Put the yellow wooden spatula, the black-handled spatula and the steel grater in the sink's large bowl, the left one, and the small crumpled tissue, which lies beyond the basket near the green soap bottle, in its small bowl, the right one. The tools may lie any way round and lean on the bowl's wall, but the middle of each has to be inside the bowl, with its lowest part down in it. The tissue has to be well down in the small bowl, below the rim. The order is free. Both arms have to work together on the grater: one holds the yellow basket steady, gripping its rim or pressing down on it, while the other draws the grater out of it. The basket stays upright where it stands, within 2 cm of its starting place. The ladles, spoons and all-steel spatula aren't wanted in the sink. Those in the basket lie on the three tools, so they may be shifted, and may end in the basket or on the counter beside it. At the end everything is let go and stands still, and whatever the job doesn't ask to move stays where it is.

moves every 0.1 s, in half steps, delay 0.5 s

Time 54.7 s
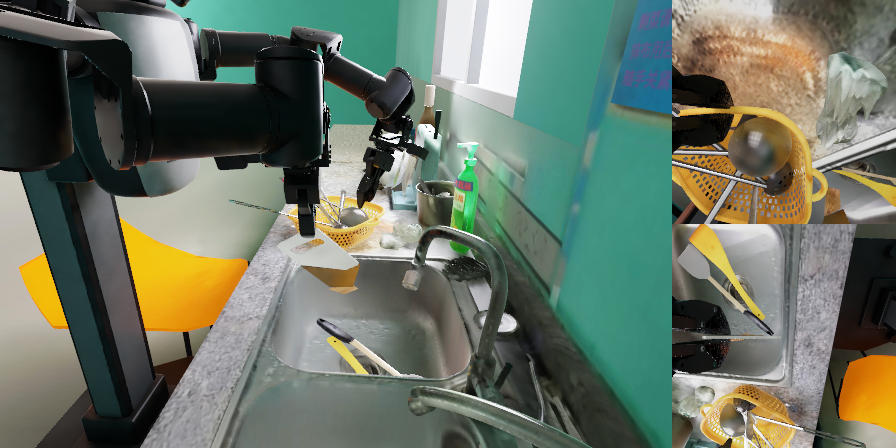C523 R490580424505589545499455589003e434509337 L517600522465590472445456429002e476500544

R505516508505496482497e483500493
R498510506503496488497e488500495
R498506504501498492497e494500496
R496502504e496500498
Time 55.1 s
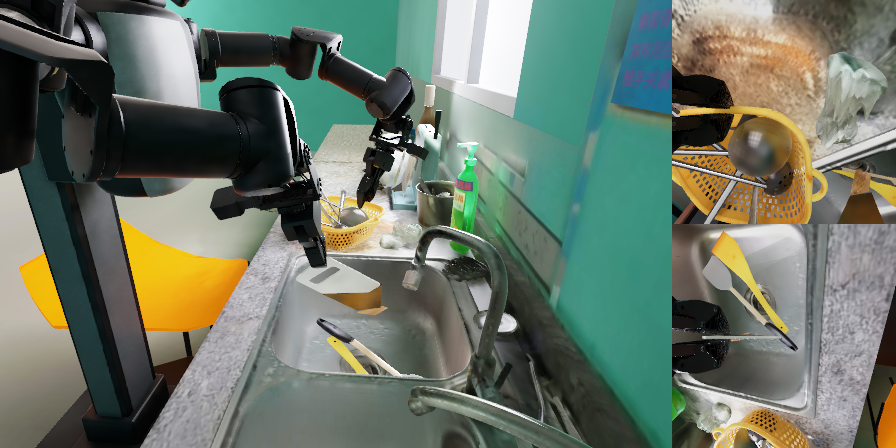C523 R496592421525587542495457590003e429508334 L517600522465590472445456429002e476500544

hold
hold
hold
hold
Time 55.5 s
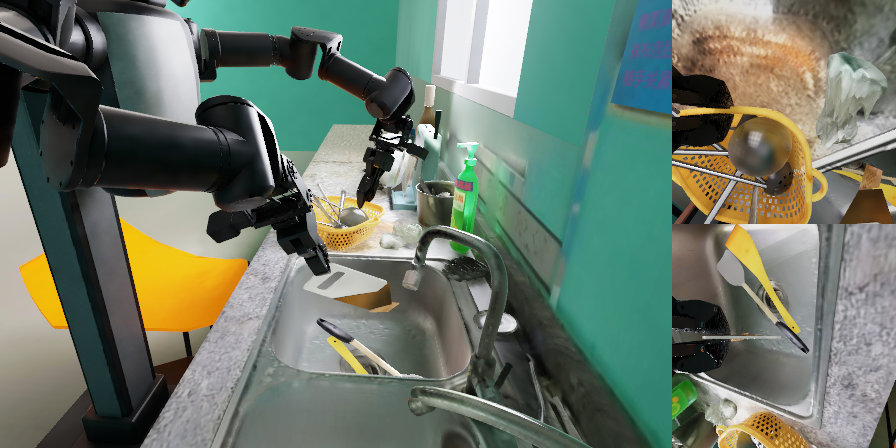C523 R497595422535583545489457589003e426508333 L517600522465590472445456429002e476500544

R506542502502502502497e513514509
R512636503e538546529
R496714498e553574548
R470692494496496504497e539566545
R472600494496496504497e518534523
R489532491
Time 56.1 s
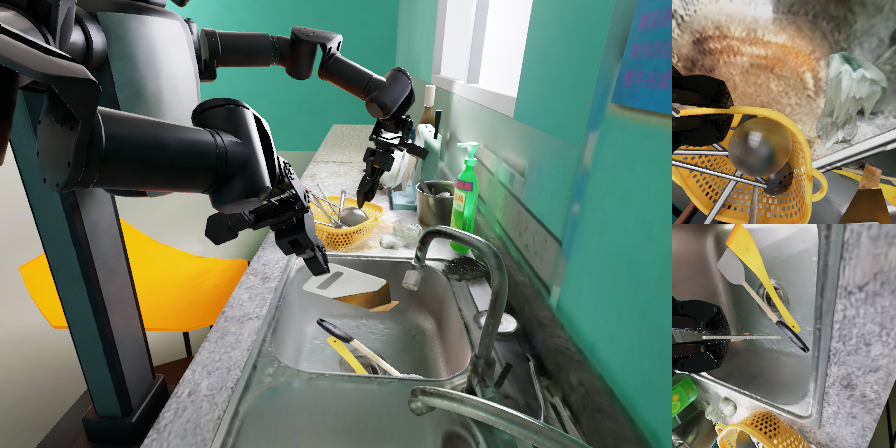C523 R498596423535582545488456589003e426510333 L517600522465590472445456429002e476500544

R500506494498502500495
R498506496
R498506496
R496506496
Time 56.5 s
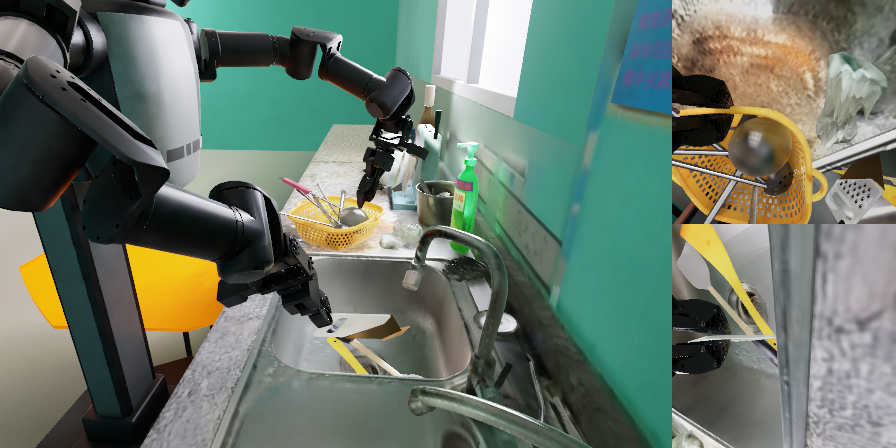C523 R498626423535581547487455588005e433519340 L517600522465590472445456429002e476500544

R496506496
R498504496
R498504496
R498504496
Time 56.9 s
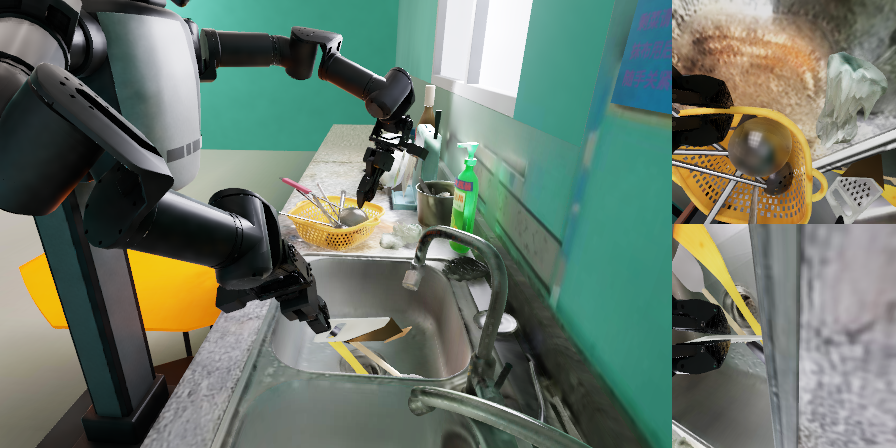C523 R497628423536581546487455589004e434520340 L517600522465590472445456429002e476500544

R498502498
hold
R498502498498500502540 L500500500500500500540
R498502498500500502540 L500500500500500500540
R504494506502498498540 L500500500500500500540
R507492508502498498540 L500500500500500500540
R504494506502500500540 L500500500500500500535
R502494506502500500540 L500500500500500500525
R502498502500500500525 L500500500500500500512
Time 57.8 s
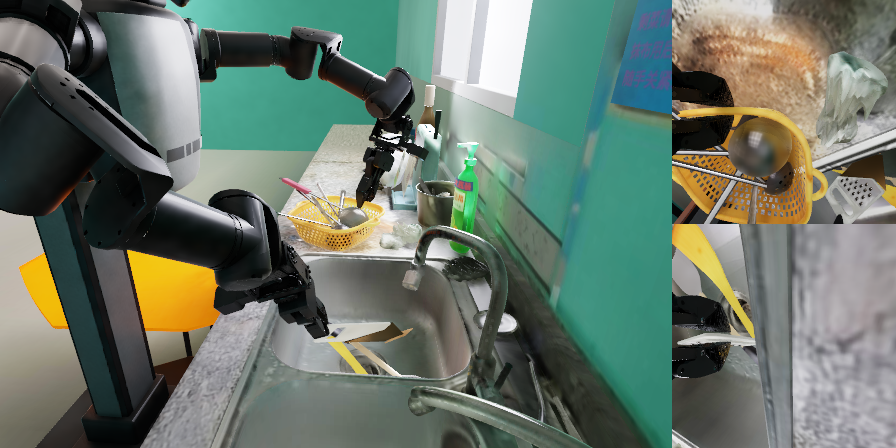C523 R496629422534583544488457589020e434520340 L517600522465589472445456429017e476500544

R502498502500500500513
hold
hold
hold
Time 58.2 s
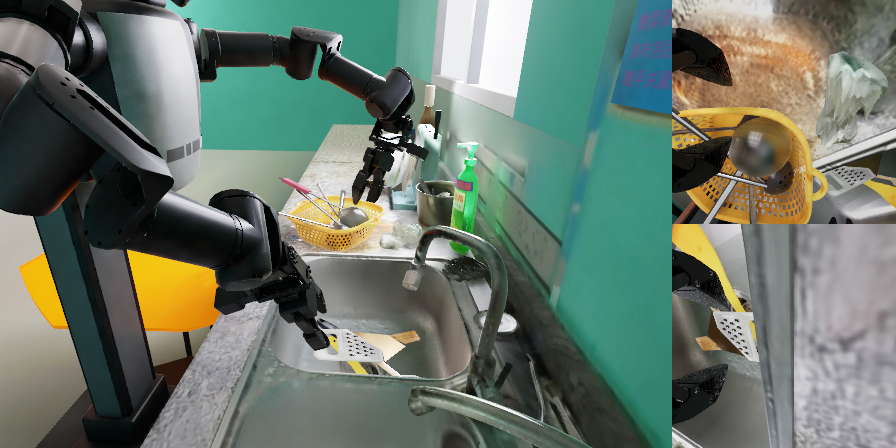C523 R497629422535582545488456589073e434520340 L517600522465589472445456429065e476500544

hold
R489478487 L506482506
R480454473 L513466511
R482436471 L521456517
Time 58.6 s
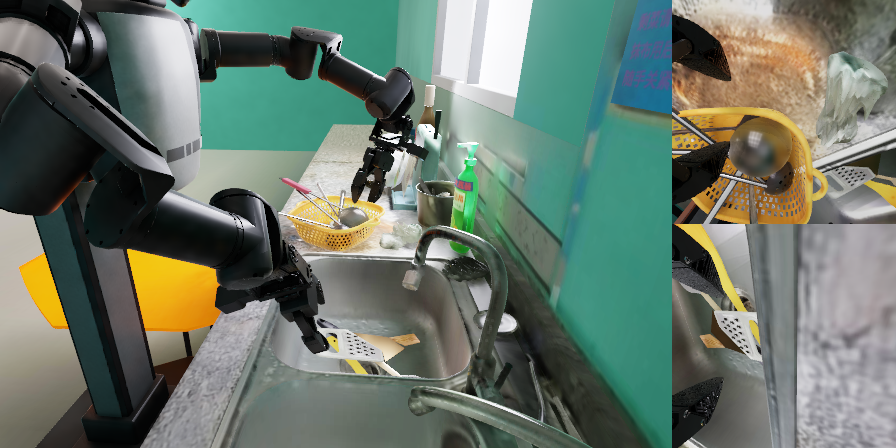C523 R497629423535582545488456589092e433519340 L517600522465589472445456429073e476500544

R486432477504498500500 L523454516
R500426496508496501500 L525450512
R513424507510496503500 L527448510502500496500
R528412526516494505500 L528442500501498488500
R536406532519492507500 L528436492501496482500
R546398533519492507500 L530426472496496474500
